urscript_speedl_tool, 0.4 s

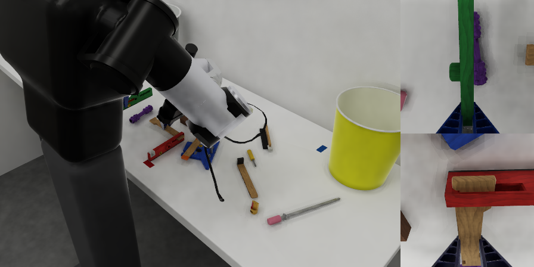R -116 791 1039, -27 93 26, -69 0 -72, 21. L -259 746 1106, 11 99 12, 71 1 -70, 12. Camera 822, -1 62 78, 100 1 0

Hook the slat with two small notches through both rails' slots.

speedl(in_tool([0.000, 0.000, 0.000, 0.00, 0.00, 0.00]), a=5) # right
rq_move(235) # right
speedl(in_tool([-0.083, 0.123, 0.100, 0.02, 0.02, -0.06]), a=5) # left
rq_move(255) # left
